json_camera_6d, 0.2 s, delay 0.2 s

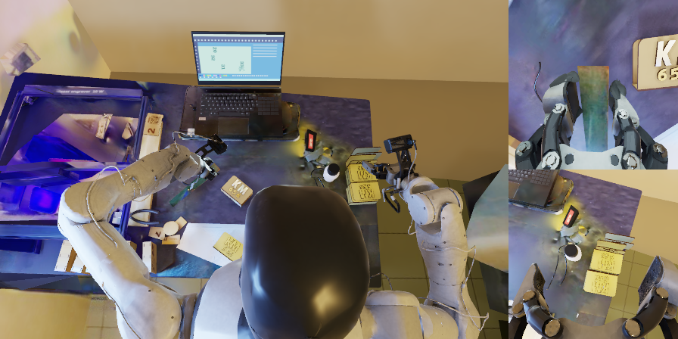R 390 -36 998, -22 -52 83, 97 -22 11, 120. L -160 4 1219, 28 10 95, 68 68 -27, 35. Camera 1195, 1 -38 -93
{"right": {"position": [0.390, -0.036, 0.998], "rotation": [-0.124, -0.824, -0.553, 0.968, -0.222, 0.115], "gripper": 0.120}, "left": {"position": [-0.160, 0.004, 1.219], "rotation": [0.677, -0.726, -0.122, 0.680, 0.681, -0.273], "gripper": 0.035}}

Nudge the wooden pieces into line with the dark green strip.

{"right": {"position": [0.390, -0.036, 0.998], "rotation": [-0.124, -0.824, -0.553, 0.968, -0.222, 0.115], "gripper": 0.120}, "left": {"position": [-0.180, 0.014, 1.264], "rotation": [0.598, -0.751, -0.279, 0.696, 0.660, -0.283], "gripper": 0.000}}
